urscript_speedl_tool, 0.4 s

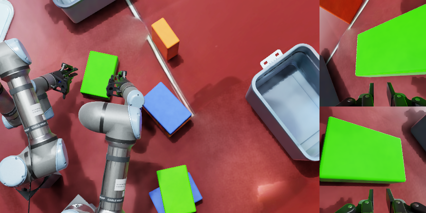R -209 2272 528, -35 79 50, 18 -46 87, 24. L -420 2270 564, 54 71 45, -16 61 -77, 24. Camera 2411, 0 99 17, 100 0 0

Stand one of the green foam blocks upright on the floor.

speedl(in_tool([-0.035, -0.029, 0.080, 0.00, 0.00, 0.00]), a=5) # right
rq_move(186) # right
speedl(in_tool([-0.035, 0.038, 0.079, 0.00, 0.00, 0.00]), a=5) # left
rq_move(185) # left
